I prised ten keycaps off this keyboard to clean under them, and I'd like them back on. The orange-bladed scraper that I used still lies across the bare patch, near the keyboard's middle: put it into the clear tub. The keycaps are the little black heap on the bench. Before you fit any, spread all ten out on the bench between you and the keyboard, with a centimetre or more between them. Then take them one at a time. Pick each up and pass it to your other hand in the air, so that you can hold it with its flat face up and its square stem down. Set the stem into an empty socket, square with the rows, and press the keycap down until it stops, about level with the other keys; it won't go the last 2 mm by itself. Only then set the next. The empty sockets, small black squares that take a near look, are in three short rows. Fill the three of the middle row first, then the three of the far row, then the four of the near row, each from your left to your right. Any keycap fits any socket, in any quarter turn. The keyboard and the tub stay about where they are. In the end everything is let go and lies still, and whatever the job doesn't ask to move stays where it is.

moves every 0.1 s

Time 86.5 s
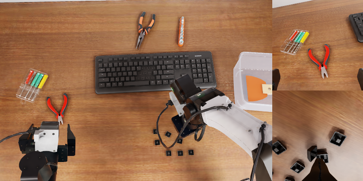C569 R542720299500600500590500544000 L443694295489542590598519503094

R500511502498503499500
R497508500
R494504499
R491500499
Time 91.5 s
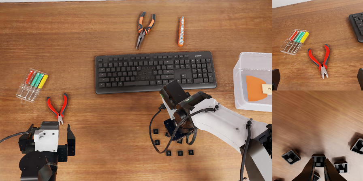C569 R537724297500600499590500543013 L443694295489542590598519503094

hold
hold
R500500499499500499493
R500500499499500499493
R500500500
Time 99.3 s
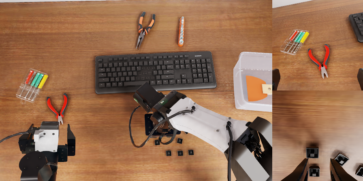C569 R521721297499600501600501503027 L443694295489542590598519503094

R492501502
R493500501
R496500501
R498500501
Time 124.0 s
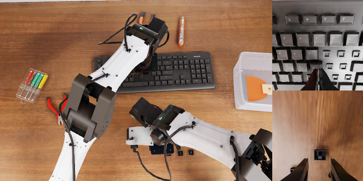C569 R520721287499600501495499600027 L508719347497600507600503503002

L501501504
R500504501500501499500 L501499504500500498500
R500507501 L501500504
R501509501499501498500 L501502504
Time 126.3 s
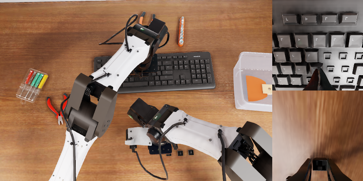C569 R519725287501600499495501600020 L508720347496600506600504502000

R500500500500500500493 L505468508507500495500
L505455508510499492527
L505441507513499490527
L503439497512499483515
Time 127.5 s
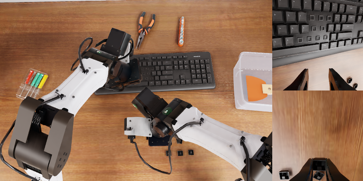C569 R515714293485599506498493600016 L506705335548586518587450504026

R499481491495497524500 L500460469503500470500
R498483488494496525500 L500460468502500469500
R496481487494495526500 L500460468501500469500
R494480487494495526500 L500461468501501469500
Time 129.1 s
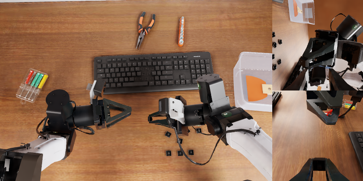C569 R512689298408540503500492600016 L500681301599504511505400494026

R497478483490495526500 L511485470493511493500
R498481482488495525500 L516495480489507497500
R500490480484494518500 L514496487492504499500
R498498479479494511500 L507494492497501499500
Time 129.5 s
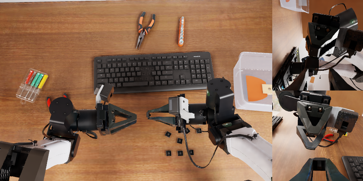C569 R510681298401515502500486599016 L504680296600501503501400501026

R495500482481495508500 L503494496
R494500485484496507500 L502494496
R494504485483496505500 L501494495
R493505485483496504500 L501493495
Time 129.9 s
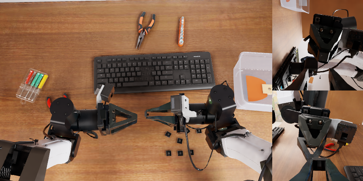C569 R509677298400505501500488599016 L504680296600501503501400502026

R493504486484496504500 L501493495
R493505487485497503500 L501493496
R496507489485498501500 L500493497
R498508490487498500500 L500495498
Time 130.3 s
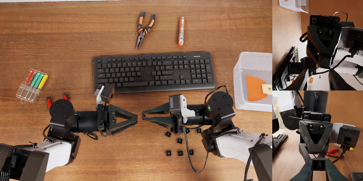C569 R507676296400500498498493600016 L504679295600501503501400502026

R499507491490499499500 L500497499
R499508491492498498500
R499507491494498498500
R500505491496499499500
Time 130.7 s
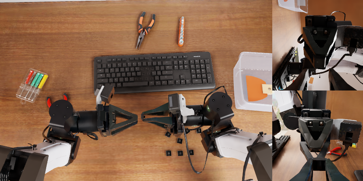C569 R507678296400501498498500600016 L504678295600501504501400501026

R500503493
R500501496
R500498498
R500498499
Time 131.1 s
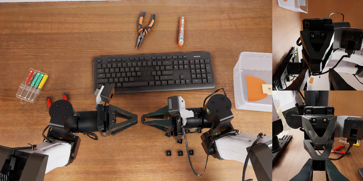C569 R507678294400501497497502600016 L504678295600501504501400501026

hold
hold
hold
hold
L503501499
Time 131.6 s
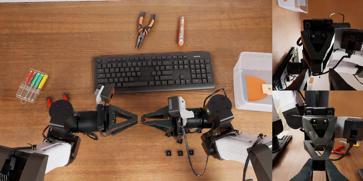C569 R507678294400501497497501600016 L504678295600501503501400501026

L506501499
L507502499
L506502501
L506502502
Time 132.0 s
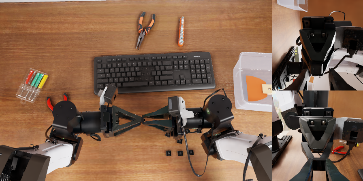C569 R507678294400501497497501600016 L506678294600501502501400500026

L504502503
L502502503
L501502503
L501502503
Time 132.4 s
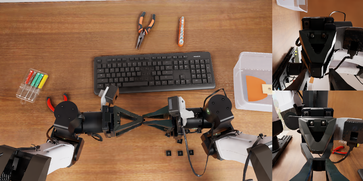C569 R507678294400501497497501600016 L507678294600501503501400500026

L500502503
L500502503
L500502502499500500495
L500501502499500500495
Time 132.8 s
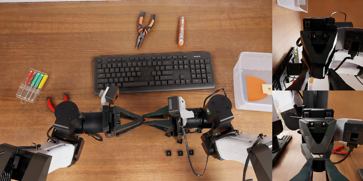C569 R507678294400501497497501600016 L507678294600501503501400501024

L500500502499500500494
L500500502500500500494
L500499502500500500494
L500499501500500500494
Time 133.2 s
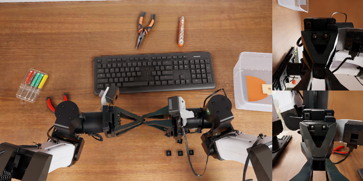C569 R507678294400501497497502600016 L507679294600501503501400502016

L500498501501500500494
L500499501501500500494
L500498501501500500495
L500498501501500500507
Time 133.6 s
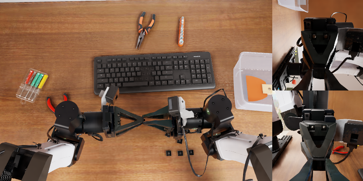C569 R507678294400501497497502600016 L507679294600501503501400502015

L500498501
L500498501
L500498501
hold
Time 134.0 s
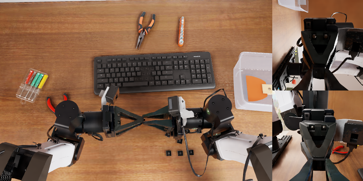C569 R507678294400501498498502600016 L507679294600501503501400502015

hold
hold
hold
hold
R500499500500500500514
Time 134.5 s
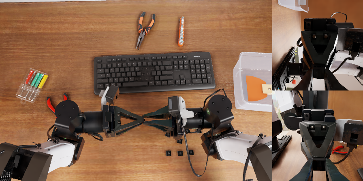C569 R507678294400501498498502600019 L507679294600501503501400502015

R500500500500500500511
R500499500500500500505
hold
hold
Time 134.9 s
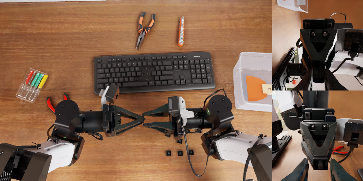C569 R507678294400501498498502600027 L507678295600501503501400501015

hold
R508503501499500498500 L494503503500500503500
R516505501499501497500 L489506507500500507500
R517507501500503491500 L492506516504499513500
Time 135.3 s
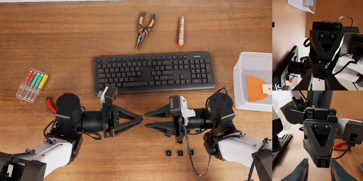C569 R509681294400506499499511599027 L506682296600509504509402515015

R515511500501504485500 L497504521512501516500
R511505503510504483500 L502503527519502519500
R509502512518505482500 L503507533521502521500
R509507514516506480500 L503514535519502522500
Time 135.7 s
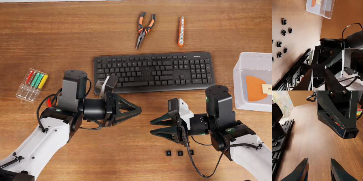C569 R513686291404527500506521598027 L506683304595530503529405512015

R510512514512506479500 L504521534514502524500
R510513514509507478500 L505524531510502525500
R509514513507507477500 L505524531508502525500
R509515512504507477500 L504525532506501526500
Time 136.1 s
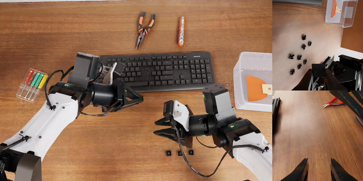C569 R516692292414550506516516597027 L507688313585552505552415505015

R510515512502508476500 L503527531504500526500
R511516511501508476500 L503527531503499527500
R511516511500508476500 L502527531502499527500
R511516511499509476500 L502527531501499527500
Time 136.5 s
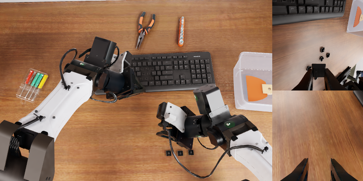C569 R519698292430570509524512596027 L509693323568573506573432502015

R511517511498510476500 L501528531501499527500
R512519511497511476500 L500529530500498527500
R513519510497512475500 L500529530500498527500
R513519510496512475500 L500528530500498527500
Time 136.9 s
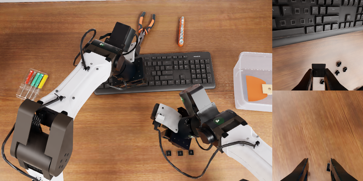C569 R522704292451587509533509594027 L510699332546588506588453503015

R514518510497512475500 L500528530501498528500
R513518511497513476500 L499528530501498528500
R513517510497512476500 L499529530501497528500
R512516509497512476500 L498529528501497527500
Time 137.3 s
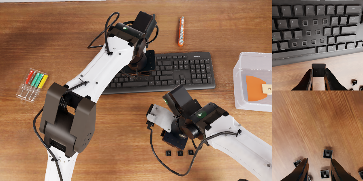C569 R525711292476597506542504591027 L512704341522597506598478501015

R510514509498512478500 L497529525501496526500
R507510509500510484500 L497524518501496520500
R505511509500508489500 L497524512501496513500
R504511507499505493500 L497523506500497508500
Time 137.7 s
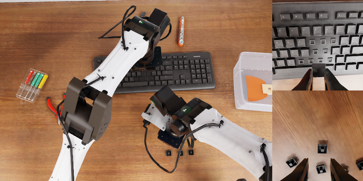C569 R527715293492600506548498587027 L512709347505600509600495501015

R503512505498504495500 L497524502499497505500
R502511503498503496500 L499525499498497504500
R501510503498502497500 L499525499498498504500
R500511504498502497500 L498529496496498504500
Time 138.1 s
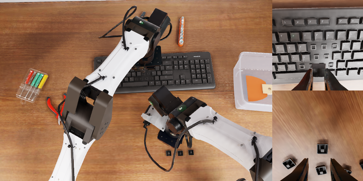C569 R529718293497600503549499587027 L512709349504599511600496502015

R499511504498502498500 L498531495496498504500
R499510505 L498532494495498504500
R498506505 L497530492494498505500
R499504504 L496528492494498505500
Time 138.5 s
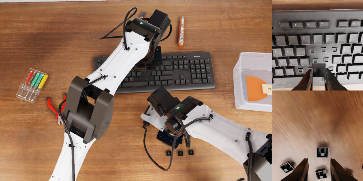C569 R529720293498600502549500587027 L512712349504599511600496502015

R499503503 L497526493495498504500
R499503504 L497522493496498504500
R499503503 L497521493496498504500
R499502504 L497521493496498504500
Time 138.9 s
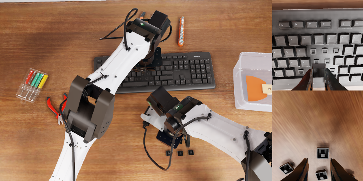C569 R529721293498600501550500587027 L511713349503599510600497502015

R499500504 L498520493496498503500
R499500503 L499516494497498502500
L500507497
hold
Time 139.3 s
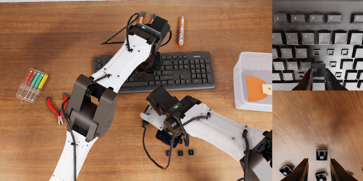C569 R528721294498600501551500586027 L511718347500600507600500504015

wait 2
L501499500
L502499500
L502499500
hold
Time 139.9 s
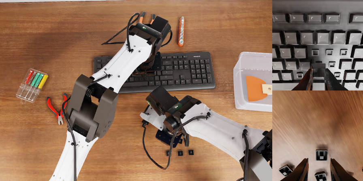C569 R528721294498600502551500586027 L511718347500600507600499504015

L501501500
L500503500500501500500
L500505499499501501500
L499506498
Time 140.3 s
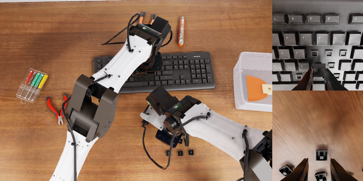C569 R528721294498600502551500586027 L511718347501600507600499504015

L499505499
L499504499
L499503499
L499502499
L499502499
L499502499
L499502499
L499502499
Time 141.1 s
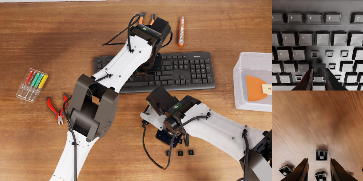C569 R528721294498600502551500586027 L511719347500600507600500504015

hold
hold
hold
L501493502501500499514
L502486504503500498505
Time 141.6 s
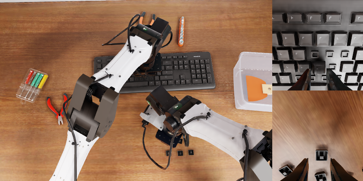C569 R528721294498600502551500586027 L511719347500600507600500504022

L503480505504500497500
L503474506505500497500
L504469506506500496500
L505463508507500495500
L505460508508500495500
L505456509509500494500
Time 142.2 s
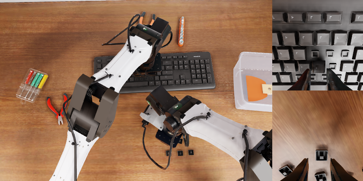C569 R528721294498600502551500586027 L511719347500600507600500504020

L506457510509500494500
L505460508508500495500
L504468506507500496495
L504472506506500496495
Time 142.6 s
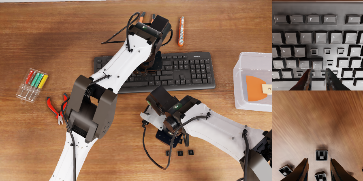C569 R528721294498600502551500586027 L512716348501600509600499504017

L503479504504500497494
L502485503503501498494
L502491502502500499495
L501497501500500500495
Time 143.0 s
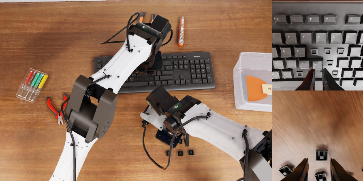C569 R528721294498600502551500586027 L512716348501600509600499504010

L500502501499500500495
L501506501499500500495
L501504502
R501503501499499499500 L501502501500500500500
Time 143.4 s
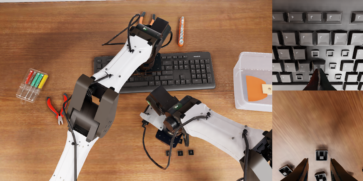C569 R528721294498600502551500586027 L511719347500600507600500504000

R502506501 L501502501500500500500
R502508502498499498500 L500504500499500500500
R503507502 L500505500
R503508501 L500505500
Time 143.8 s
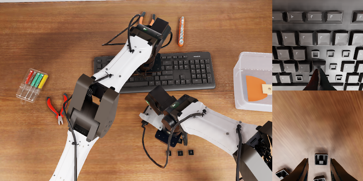C569 R528723294499600500550500587027 L511720347499600506600500504000

R503508502499500499500 L500506500499500501500
R503508500 L500507500
R504506499 L500506500
R503503499 L500505500
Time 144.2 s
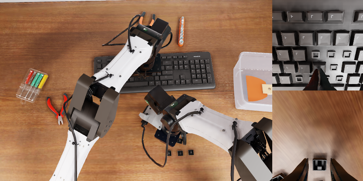C569 R528725294500600499550501587027 L511720347499600506600501504000

R503502499 L500505500
R503502499 L500505500
R503502499 L500505500
R503502499 L500505500
R503502498 L500504500
R503501498 L500504500
R503501498 L500504500
R502501498 L500504500
R502501497 L500504500
R502501497 L500504500
R502501497 L500504500
R501501498 L500504500
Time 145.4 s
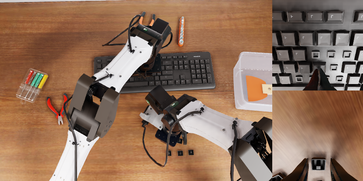C569 R529725294500600499550501587027 L511720347499600506600501504000

L500504500
L500504500
L500504500
R500500499499500499485 L502489503502500498500
R500500500500500499485 L503475506505500496500
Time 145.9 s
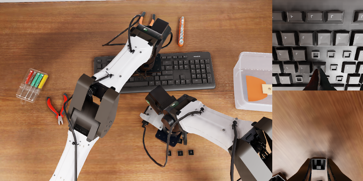C569 R529725294500600499550501587018 L511720347499600506600501504000

R500500500500500500493 L504469507506500496500
L504455506509500493527
L505442506512500490527
L503439498512500483515
